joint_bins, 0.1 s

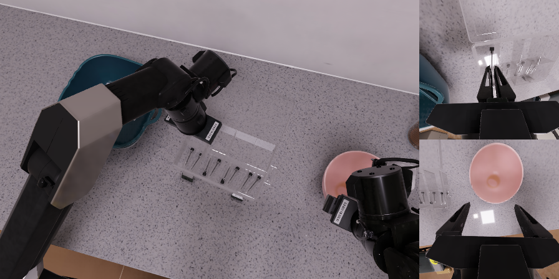R joints 28 92 -58 26 -18 34, 305 -224 142, 44 -7 -90, -16 -99 0, 94. L joints -30 137 -119 56 -2 -14, 407 89 56, 9 -17 -98, -26 -95 14, 9. Camera 141 0 748, 35 9 -93, 25 -97 0

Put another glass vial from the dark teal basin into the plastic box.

128 128 128 128 128 128 254 128 128 133 124 128 128 0
